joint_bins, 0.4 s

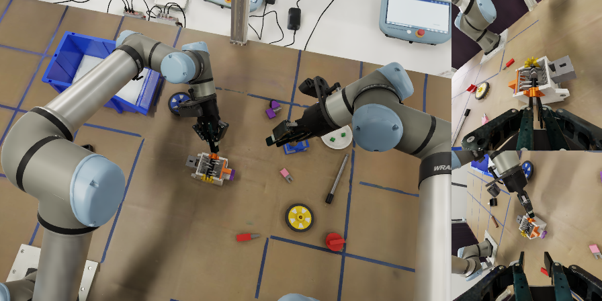R joints 79 -73 88 -78 -57 -45, 535 -193 250, -28 61 -74, 31 -67 -67, 38. L joints -103 -144 -56 -116 61 -163, 537 -24 76, -73 -34 -59, 5 84 -54, 9. Camera 256 -122 972, 30 7 -95, 22 -98 0

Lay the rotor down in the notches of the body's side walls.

128 128 128 128 128 128 111 128 128 127 129 127 127 82
